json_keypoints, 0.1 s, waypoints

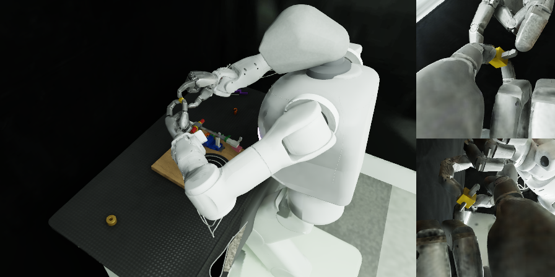R 475 64 332, 22 88 -43, -63 -21 -75, 44, tips -47 -69 199, -43 -122 198, -21 -77 97, -3 -80 91, 17 -87 79. L 481 75 336, 13 -85 52, 81 -21 -55, 15, tips -41 88 192, -40 111 192, -20 80 101, 0 82 92, 19 85 84. Camera -75 837 1086, 35 -61 -71, -86 -51 1
{"right": {"points": [448.9, -41.7, 383.4, 495.0, 70.4, 356.0, 454.5, 56.7, 307.7], "thumb": [-47.0, -69.4, 199.2], "index": [-42.8, -121.8, 197.9], "middle": [-21.4, -76.6, 97.0], "ring": [-3.0, -80.1, 91.2], "little": [17.1, -86.7, 79.3]}, "left": {"points": [464.9, 176.8, 273.7, 495.2, 71.7, 326.1, 466.6, 79.0, 345.4], "thumb": [-41.1, 88.4, 191.6], "index": [-40.3, 110.5, 192.2], "middle": [-20.3, 79.7, 100.5], "ring": [0.0, 81.8, 91.5], "little": [18.9, 85.5, 83.9]}}

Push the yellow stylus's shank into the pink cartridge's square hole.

{"right": {"points": [447.7, -59.5, 393.7, 494.8, 52.7, 366.9, 452.7, 38.4, 316.8], "index": [-42.5, -121.0, 197.7]}, "left": {"points": [464.9, 177.1, 272.8, 488.9, 73.7, 329.6, 472.6, 77.8, 340.5], "ring": [0.0, 81.8, 91.6]}}
